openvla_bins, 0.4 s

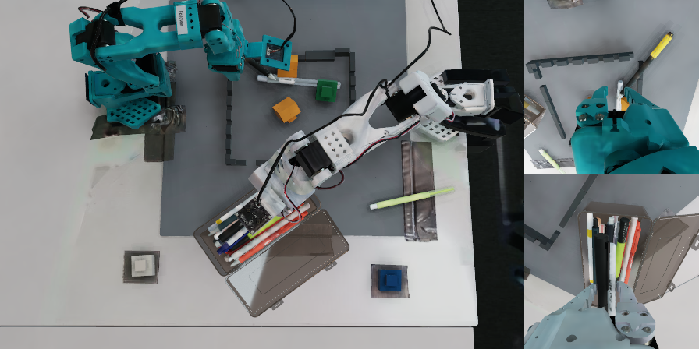R 16 45 761, -29 35 89, 64 76 -9, 20. L -38 -156 816, 15 15 98, 9 -99 14, 19. Camera 863, -4 -16 -99

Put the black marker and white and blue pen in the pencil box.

121 134 162 134 142 133 0 122 101 142 136 125 173 45
